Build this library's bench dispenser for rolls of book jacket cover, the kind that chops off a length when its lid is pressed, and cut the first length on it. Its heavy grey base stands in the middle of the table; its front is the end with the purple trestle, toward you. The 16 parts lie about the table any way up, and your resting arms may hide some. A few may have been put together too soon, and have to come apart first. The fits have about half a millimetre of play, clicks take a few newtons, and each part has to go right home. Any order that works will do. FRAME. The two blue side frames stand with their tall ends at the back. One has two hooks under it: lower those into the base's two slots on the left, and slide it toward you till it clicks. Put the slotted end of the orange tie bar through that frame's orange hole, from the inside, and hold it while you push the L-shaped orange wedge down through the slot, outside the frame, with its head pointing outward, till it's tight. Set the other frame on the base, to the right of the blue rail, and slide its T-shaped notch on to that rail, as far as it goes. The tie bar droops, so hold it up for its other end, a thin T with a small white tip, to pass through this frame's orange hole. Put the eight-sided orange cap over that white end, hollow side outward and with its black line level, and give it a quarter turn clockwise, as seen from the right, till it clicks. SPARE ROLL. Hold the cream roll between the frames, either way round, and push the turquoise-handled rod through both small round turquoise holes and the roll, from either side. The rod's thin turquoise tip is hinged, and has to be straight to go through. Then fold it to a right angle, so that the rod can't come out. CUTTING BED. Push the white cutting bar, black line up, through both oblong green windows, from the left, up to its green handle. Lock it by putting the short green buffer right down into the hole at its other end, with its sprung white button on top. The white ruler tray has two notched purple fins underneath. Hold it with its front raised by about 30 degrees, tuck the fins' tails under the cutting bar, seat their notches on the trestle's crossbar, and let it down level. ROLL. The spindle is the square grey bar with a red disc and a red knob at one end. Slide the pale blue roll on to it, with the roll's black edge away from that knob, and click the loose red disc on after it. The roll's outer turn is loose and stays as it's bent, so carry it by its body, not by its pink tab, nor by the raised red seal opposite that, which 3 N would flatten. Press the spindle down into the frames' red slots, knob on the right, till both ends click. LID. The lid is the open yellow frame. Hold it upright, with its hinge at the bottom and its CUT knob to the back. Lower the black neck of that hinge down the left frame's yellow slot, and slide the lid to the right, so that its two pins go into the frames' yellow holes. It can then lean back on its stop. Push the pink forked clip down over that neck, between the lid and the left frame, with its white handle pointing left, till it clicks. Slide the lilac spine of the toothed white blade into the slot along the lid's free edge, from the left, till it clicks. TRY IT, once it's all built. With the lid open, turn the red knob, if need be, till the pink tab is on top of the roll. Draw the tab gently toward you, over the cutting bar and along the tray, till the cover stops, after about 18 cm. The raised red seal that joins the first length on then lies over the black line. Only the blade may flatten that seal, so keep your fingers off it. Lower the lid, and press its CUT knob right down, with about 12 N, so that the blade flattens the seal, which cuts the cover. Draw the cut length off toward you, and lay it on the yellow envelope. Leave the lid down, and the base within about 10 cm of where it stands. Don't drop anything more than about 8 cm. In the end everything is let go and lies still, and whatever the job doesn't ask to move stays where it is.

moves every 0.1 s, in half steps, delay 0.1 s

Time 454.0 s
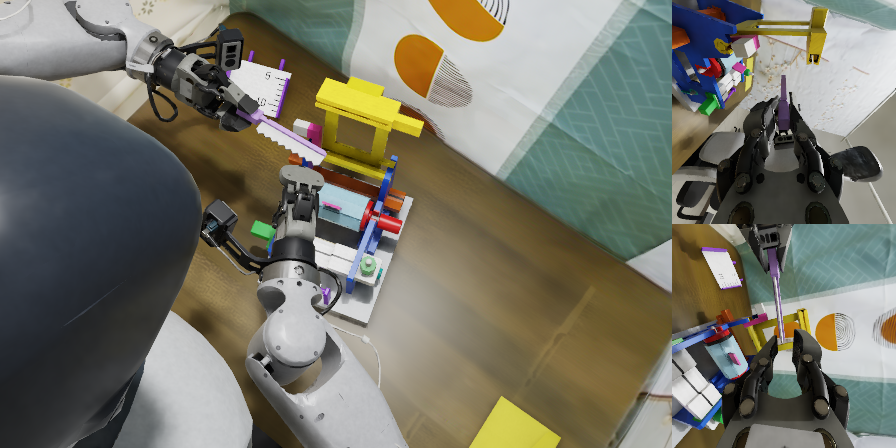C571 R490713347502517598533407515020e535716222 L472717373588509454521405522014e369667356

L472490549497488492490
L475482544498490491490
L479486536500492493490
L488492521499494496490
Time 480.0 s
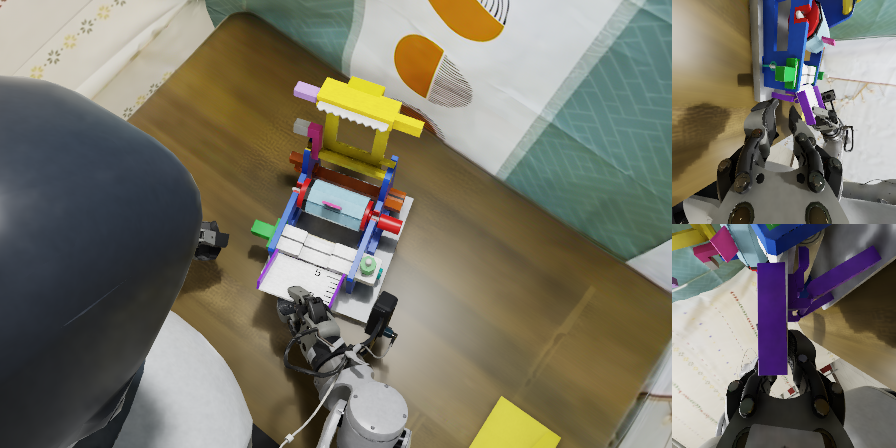C571 R484749314456535582482586453005e482718190 L459750333586551504551414491013e351663346

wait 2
R499504498
R498508497
R499510496
R498510494
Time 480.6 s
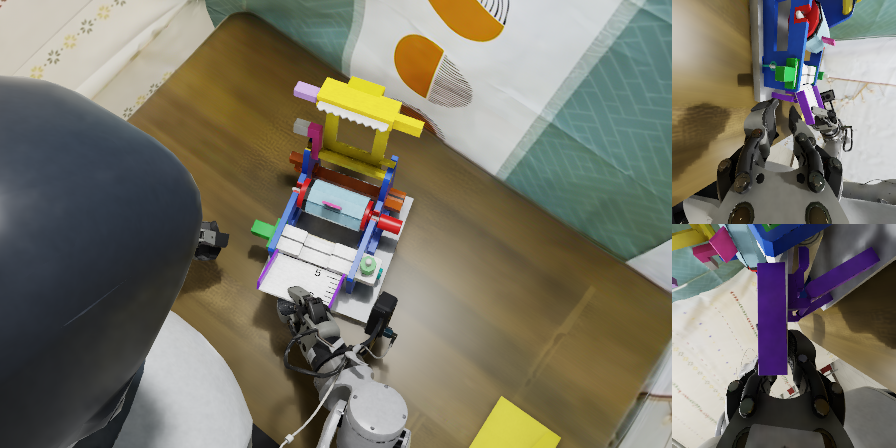C571 R484750314456535582482587453005e482718189 L459750333586551504551414491013e351663346

R499508496
R500504497
hold
hold
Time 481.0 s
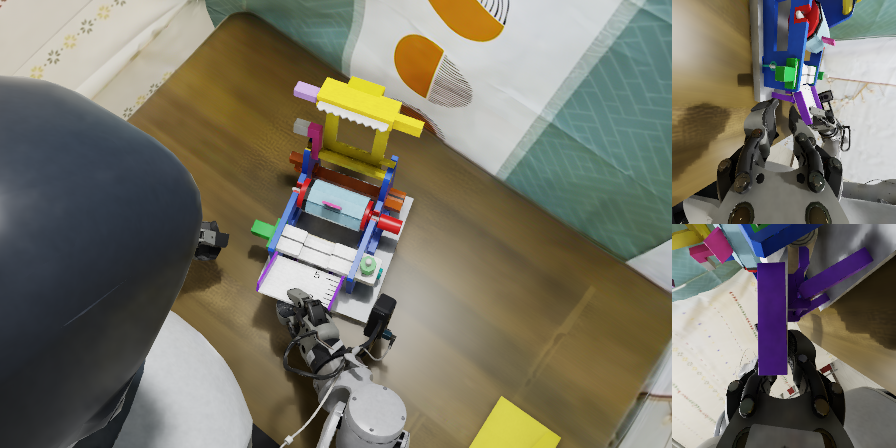C571 R484750314456535582482586453005e482718189 L459750333586551504551414491013e351663346

hold
R500504497
R499508496498500501497
R499508496
R500504497
hold
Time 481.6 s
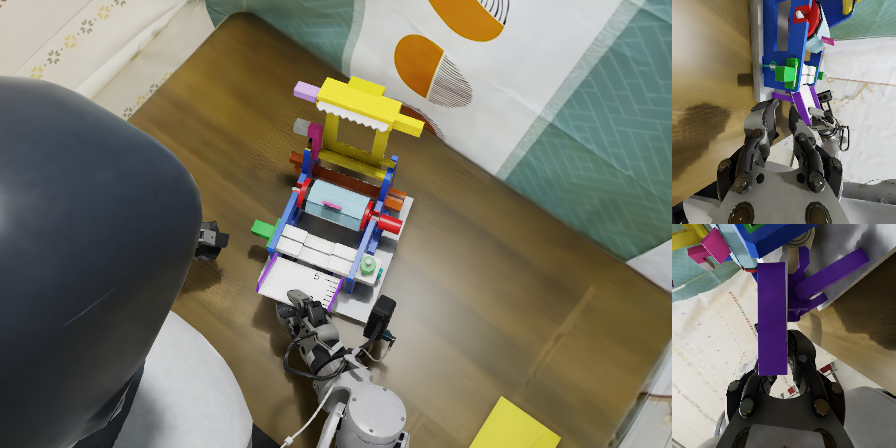C571 R484751313456536582481586453005e482718189 L459750333586551504551414491013e351663346

hold
R500502497
R499504496
R500502497
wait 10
R500500500
R498502497508500497497
R498504494518500494497
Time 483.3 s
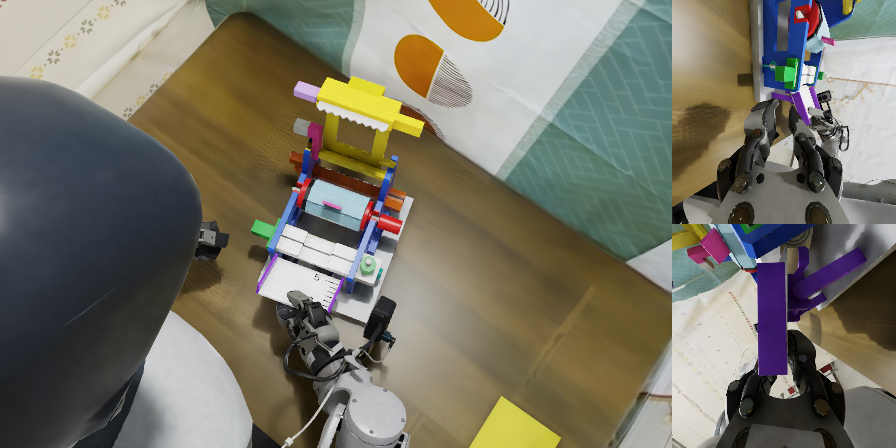C571 R484751313456535583482587454005e482718189 L459750333586551504551414491013e351663346

R497508492524500492497
R497508492526500491497
R497510492526500491497
R497510492526500491497
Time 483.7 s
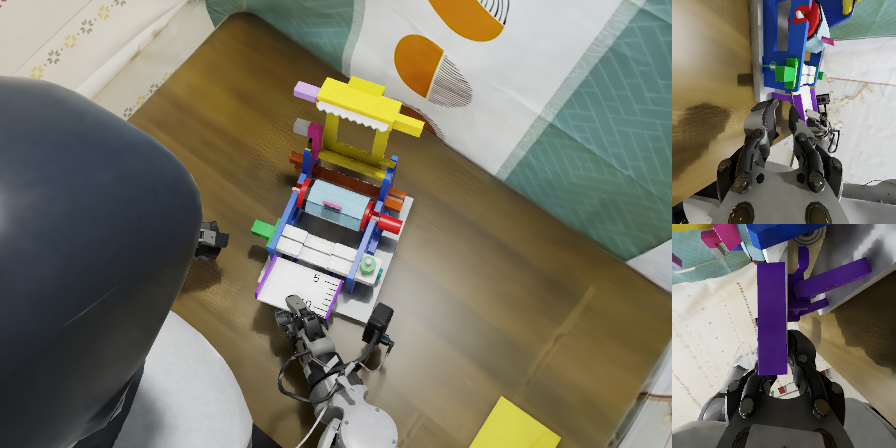C571 R483753311458521588489596472005e480716187 L459750333586551504551414491013e351663346

R497510492526500491497
R498512494526500491497
R498510494524500492497
R498510497522500493497
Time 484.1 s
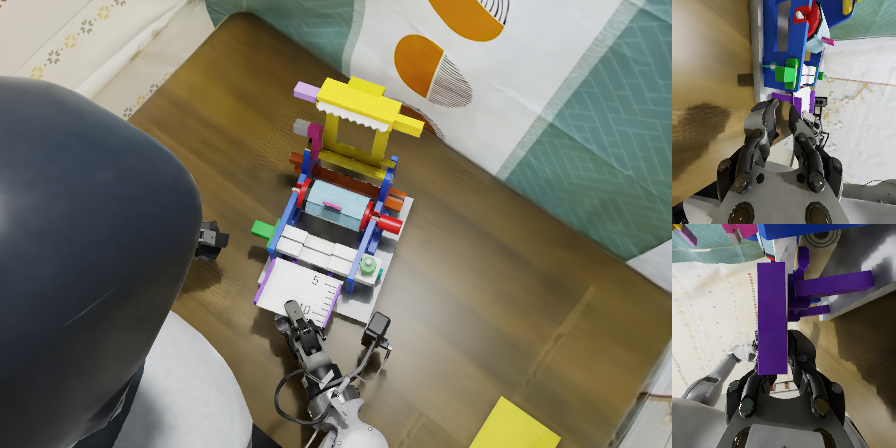C571 R483755310459507591496600491005e481717187 L459750333586551504551414491013e351663346

R499506498512500496497
hold
hold
hold
